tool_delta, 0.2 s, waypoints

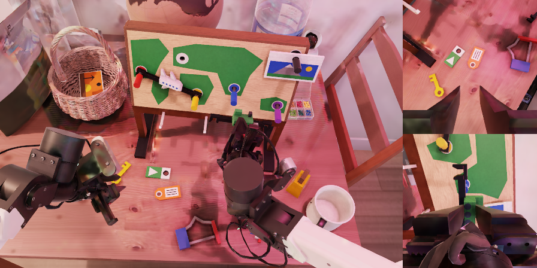R 95 574 373, 4 15 99, 17 -98 14, 16. L -149 649 273, 43 83 37, 53 10 -84, 23. Camera 849, 3 85 52, 100 -3 0

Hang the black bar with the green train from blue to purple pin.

R483511510504494508484 L500499500501500500501
